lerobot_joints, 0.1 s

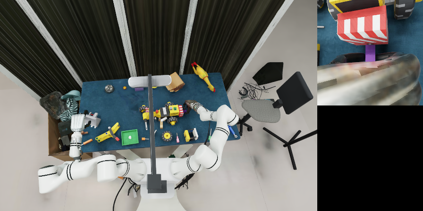R joints 56 -75 1 -75 -44 21 1, 451 -234 35, -26 51 -82, 96 9 -25, 17, tips -5 93 118, -20 110 146, -18 82 83, -33 77 73, -53 77 67. L joints 6 -61 -21 -97 95 75 2, 355 431 241, 58 -34 -74, 81 12 58, 42, tips -4 87 142, 13 125 161, 19 77 104, 39 77 99, 54 76 80. Camera -154 7 1356, 45 -3 -89, -6 -100 0
{"right_j1.pos": 56.5, "right_j2.pos": -74.7, "right_j3.pos": 1.0, "right_j4.pos": -75.0, "right_j5.pos": -43.5, "right_j6.pos": 21.1, "right_j7.pos": 1.2, "right_grip.pos": 17, "right_thumb_x.pos": -5.1, "right_thumb_y.pos": 92.9, "right_thumb_z.pos": 117.5, "right_index_x.pos": -19.6, "right_index_y.pos": 110.0, "right_index_z.pos": 146.2, "right_middle_x.pos": -18.0, "right_middle_y.pos": 82.2, "right_middle_z.pos": 82.6, "right_ring_x.pos": -32.6, "right_ring_y.pos": 77.3, "right_ring_z.pos": 73.1, "right_little_x.pos": -52.5, "right_little_y.pos": 77.2, "right_little_z.pos": 67.4, "left_j1.pos": 5.9, "left_j2.pos": -60.7, "left_j3.pos": -20.6, "left_j4.pos": -96.9, "left_j5.pos": 95.2, "left_j6.pos": 74.6, "left_j7.pos": 2.3, "left_grip.pos": 42, "left_thumb_x.pos": -3.6, "left_thumb_y.pos": 87.1, "left_thumb_z.pos": 142.4, "left_index_x.pos": 13.3, "left_index_y.pos": 124.8, "left_index_z.pos": 161.1, "left_middle_x.pos": 19.5, "left_middle_y.pos": 76.8, "left_middle_z.pos": 104.5, "left_ring_x.pos": 39.0, "left_ring_y.pos": 77.0, "left_ring_z.pos": 98.7, "left_little_x.pos": 54.2, "left_little_y.pos": 75.6, "left_little_z.pos": 80.5}

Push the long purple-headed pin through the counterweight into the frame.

{"right_j1.pos": 57.3, "right_j2.pos": -75.0, "right_j3.pos": 0.3, "right_j4.pos": -75.5, "right_j5.pos": -42.2, "right_j6.pos": 21.9, "right_j7.pos": 0.6, "right_grip.pos": 0, "right_thumb_x.pos": -5.2, "right_thumb_y.pos": 92.7, "right_thumb_z.pos": 117.9, "right_index_x.pos": -19.6, "right_index_y.pos": 109.9, "right_index_z.pos": 146.2, "right_middle_x.pos": -18.0, "right_middle_y.pos": 82.2, "right_middle_z.pos": 82.6, "right_ring_x.pos": -32.6, "right_ring_y.pos": 77.3, "right_ring_z.pos": 73.1, "right_little_x.pos": -52.5, "right_little_y.pos": 77.2, "right_little_z.pos": 67.4, "left_j1.pos": 5.9, "left_j2.pos": -60.7, "left_j3.pos": -20.6, "left_j4.pos": -96.9, "left_j5.pos": 95.2, "left_j6.pos": 74.6, "left_j7.pos": 2.3, "left_grip.pos": 49, "left_thumb_x.pos": -3.7, "left_thumb_y.pos": 87.7, "left_thumb_z.pos": 141.8, "left_index_x.pos": 13.3, "left_index_y.pos": 124.7, "left_index_z.pos": 161.1, "left_middle_x.pos": 19.5, "left_middle_y.pos": 76.8, "left_middle_z.pos": 104.5, "left_ring_x.pos": 39.0, "left_ring_y.pos": 76.9, "left_ring_z.pos": 98.6, "left_little_x.pos": 54.2, "left_little_y.pos": 75.6, "left_little_z.pos": 80.4}
